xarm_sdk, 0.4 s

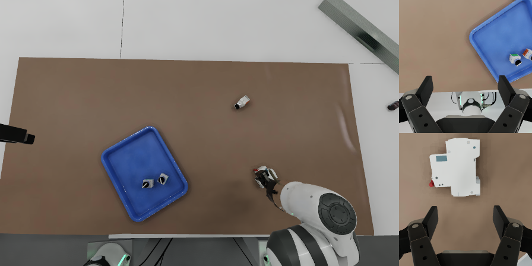R 357 -255 81, 0 0 -100, -86 -51 0, 71. L 504 426 361, -8 -1 -100, -5 -100 1, 87. Camera 461 9 751, 15 -2 -99, 0 -100 2
right.set_servo_cartesian([357.0, -254.8, 80.8, 179.9, 0.0, -59.1])
right.set_gripper_position(692)
left.set_servo_cartesian([503.6, 426.2, 360.8, 179.4, 4.5, -2.8])
left.set_gripper_position(848)

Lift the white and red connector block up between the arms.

right.set_servo_cartesian([356.6, -256.7, 40.1, 179.9, 0.0, -58.0])
right.set_gripper_position(687)
